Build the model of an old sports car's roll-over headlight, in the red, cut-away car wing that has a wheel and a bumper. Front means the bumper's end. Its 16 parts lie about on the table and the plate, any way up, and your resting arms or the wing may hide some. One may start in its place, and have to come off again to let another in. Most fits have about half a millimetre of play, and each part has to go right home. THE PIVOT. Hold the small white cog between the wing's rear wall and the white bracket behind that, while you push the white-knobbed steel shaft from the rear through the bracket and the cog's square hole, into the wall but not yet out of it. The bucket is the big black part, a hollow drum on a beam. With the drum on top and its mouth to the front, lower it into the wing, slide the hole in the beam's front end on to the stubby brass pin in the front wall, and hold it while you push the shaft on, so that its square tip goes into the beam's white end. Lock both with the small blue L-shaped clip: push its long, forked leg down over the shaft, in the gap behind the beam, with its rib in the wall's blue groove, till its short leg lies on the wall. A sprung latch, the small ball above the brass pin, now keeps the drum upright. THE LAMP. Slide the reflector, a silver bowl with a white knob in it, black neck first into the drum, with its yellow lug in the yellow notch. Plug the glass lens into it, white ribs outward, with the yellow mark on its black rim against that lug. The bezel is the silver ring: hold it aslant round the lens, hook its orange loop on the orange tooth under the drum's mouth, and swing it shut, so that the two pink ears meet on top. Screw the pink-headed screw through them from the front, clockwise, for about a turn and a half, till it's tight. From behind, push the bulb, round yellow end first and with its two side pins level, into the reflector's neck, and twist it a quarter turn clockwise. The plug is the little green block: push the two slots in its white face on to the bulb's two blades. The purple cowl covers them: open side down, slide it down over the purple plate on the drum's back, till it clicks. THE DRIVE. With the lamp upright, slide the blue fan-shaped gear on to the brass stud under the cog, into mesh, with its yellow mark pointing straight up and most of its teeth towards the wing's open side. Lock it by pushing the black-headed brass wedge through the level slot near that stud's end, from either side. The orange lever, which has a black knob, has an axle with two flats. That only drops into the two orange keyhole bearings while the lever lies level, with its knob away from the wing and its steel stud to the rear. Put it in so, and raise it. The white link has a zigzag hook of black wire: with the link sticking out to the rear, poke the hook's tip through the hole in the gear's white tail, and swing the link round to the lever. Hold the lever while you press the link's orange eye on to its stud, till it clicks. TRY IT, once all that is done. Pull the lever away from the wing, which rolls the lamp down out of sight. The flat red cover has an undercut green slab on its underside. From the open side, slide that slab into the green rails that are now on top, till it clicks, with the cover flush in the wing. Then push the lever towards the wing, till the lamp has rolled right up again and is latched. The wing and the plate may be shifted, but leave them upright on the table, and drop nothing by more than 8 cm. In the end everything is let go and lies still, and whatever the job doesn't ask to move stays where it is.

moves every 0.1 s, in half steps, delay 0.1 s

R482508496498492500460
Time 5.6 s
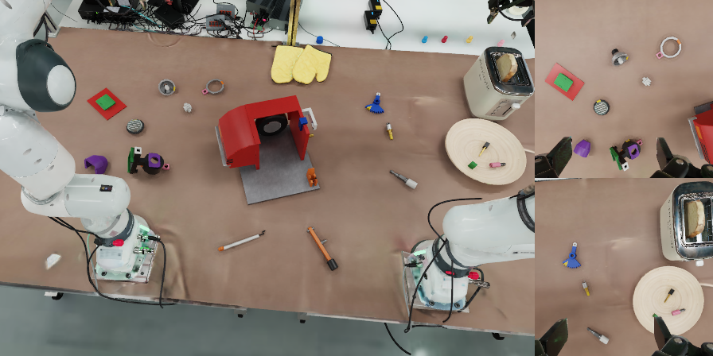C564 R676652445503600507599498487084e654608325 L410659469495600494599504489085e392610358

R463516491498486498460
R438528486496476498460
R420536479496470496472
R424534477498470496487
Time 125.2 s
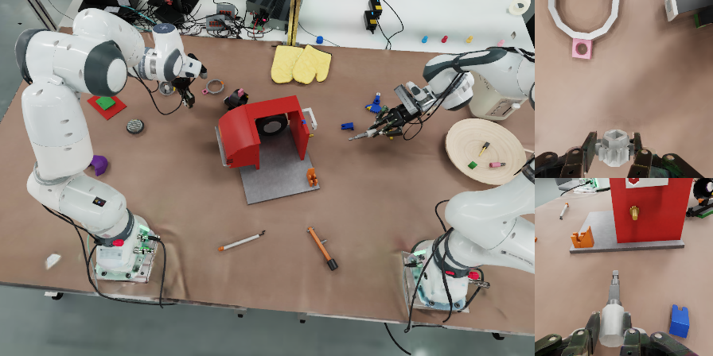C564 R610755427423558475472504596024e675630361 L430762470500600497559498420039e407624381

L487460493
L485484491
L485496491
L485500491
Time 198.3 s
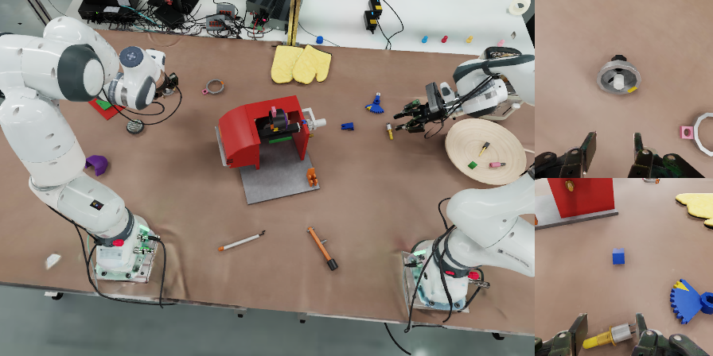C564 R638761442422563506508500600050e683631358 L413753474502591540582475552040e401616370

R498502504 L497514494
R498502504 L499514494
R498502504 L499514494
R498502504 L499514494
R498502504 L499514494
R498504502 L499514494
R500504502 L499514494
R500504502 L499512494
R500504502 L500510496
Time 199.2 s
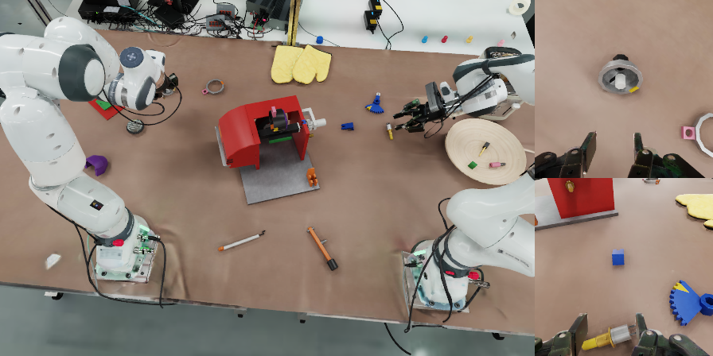C564 R637761443422562506508499600050e683631358 L413754473501592540582476552040e401616370

R500504500 L500506496
R500504500
R500504500
hold
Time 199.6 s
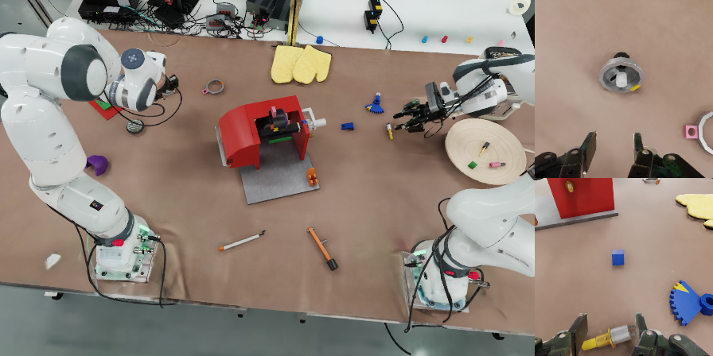C564 R637761443422562506508500600050e683631358 L413755473501592540582476552040e402617371

hold
hold
hold
hold
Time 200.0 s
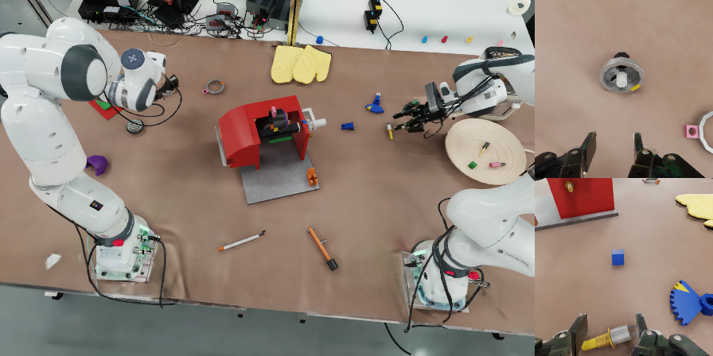C564 R637761443422562506508500600050e683631358 L413755473501592540582477551040e402617371

hold
hold
hold
R486504501 L497502508500500500489
R470506503 L494506517500500500489
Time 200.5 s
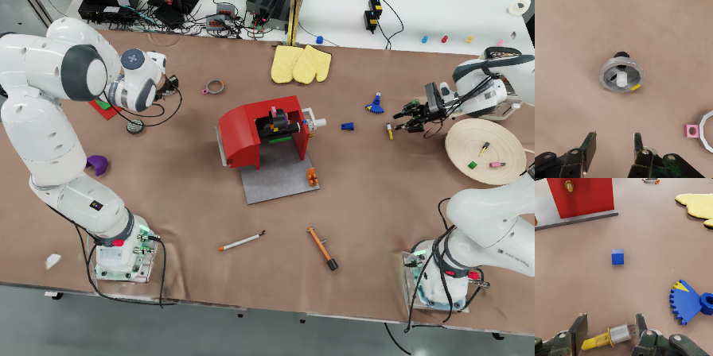C564 R637761443422562506508500600050e683631358 L413755473501592540583477551040e401617371

R442510505 L485512538500498500490
R420516507 L477520556
R407520511500504498500 L471526577
R400522507 L466532588498500500500
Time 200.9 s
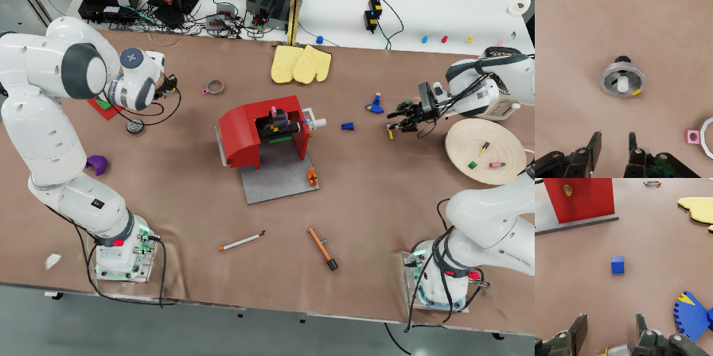C564 R629762444421561506507500600050e681632360 L411756476501592540582476553029e401618373

R422520501 L473530577
R434518498498504496500 L480528564
R446514499498504496500 L487524549496500500500
R452512498498504496500 L492518541
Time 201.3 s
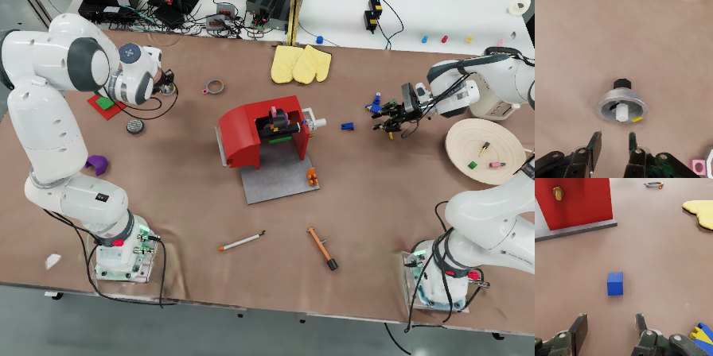C564 R616764445421561506507500600050e678634364 L407759485501591541581475553029e399622380

R456512500498504496500 L495512533
R466510499498504496500 L496508526
R472508501 L498506518
R478506502 L497504514
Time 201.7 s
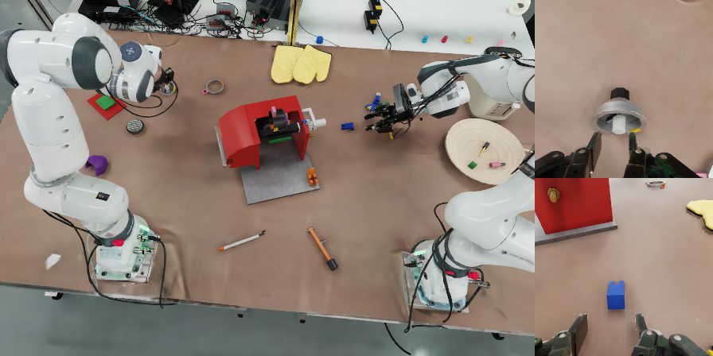C564 R609766445421561505507501600050e676635366 L406761488500591541581475554029e398624383

R480504502 L499504510494502499500
R480504504 L499504508494502499500
R480504504 L499504508
R478506504 L499504508
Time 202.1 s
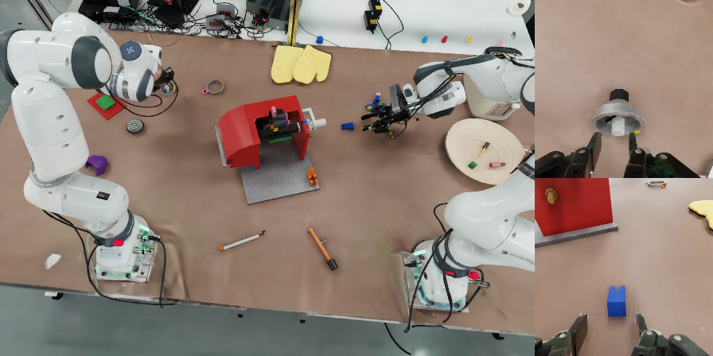C564 R607766445421561505508501600050e675636367 L406761489500591541581475554029e398624384

R480504504 L499504508
R486504505 L501502508
R492502505 L501502506
R499500506 L500502504
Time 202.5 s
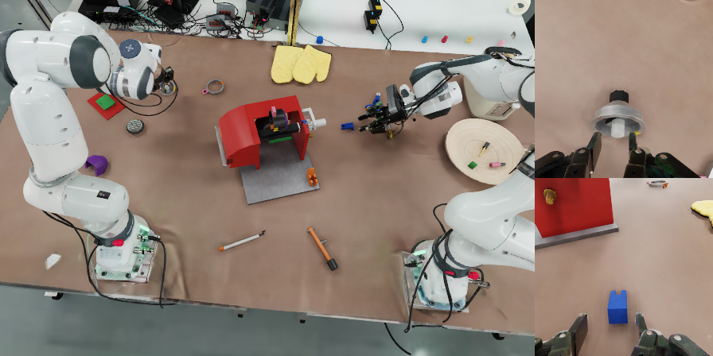C564 R604767445421561505507501600050e675636367 L406761490501592540581476554029e397624384

R499500506
R499500506
R499500506
R499500506
R499500506
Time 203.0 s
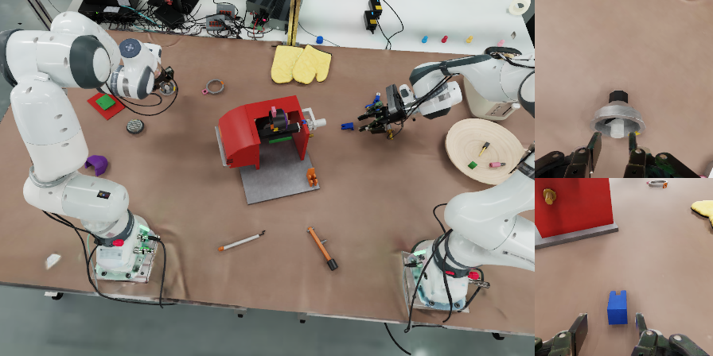C564 R604767445421562505508501600050e675636367 L406761490501592539581476554029e397625384

R498500504
hold
hold
R504500498
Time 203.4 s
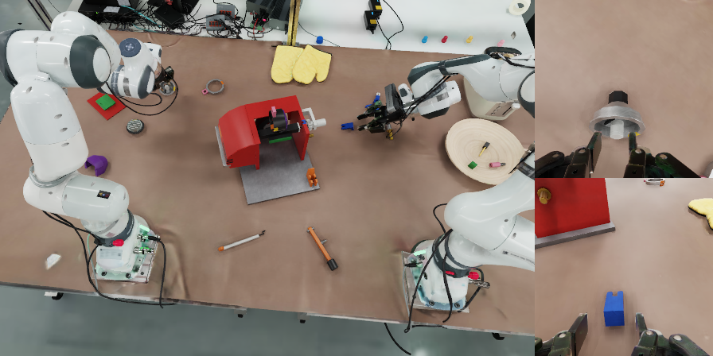C564 R603767446422562506509501600050e675636367 L406761490501592539581476554029e397625384

R504500498
R504500496
R502498496
R500498496
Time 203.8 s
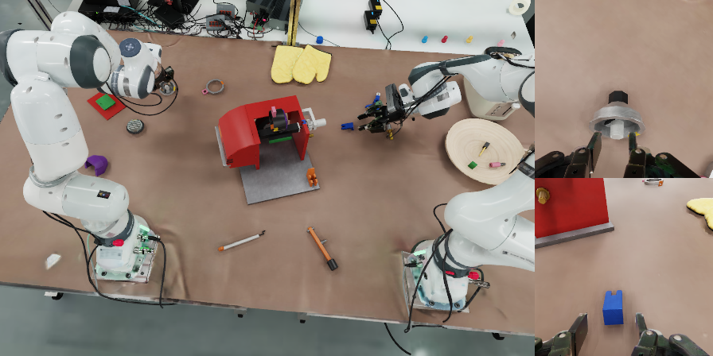C564 R604767446422562507510501600050e675636368 L406761490501592539581476554029e397625384

R499500494
R499500494
R495502494 L500504500
R493506495 L500508502
R487510495 L501516506
R482514498 L501522510
R480516498 L501524512
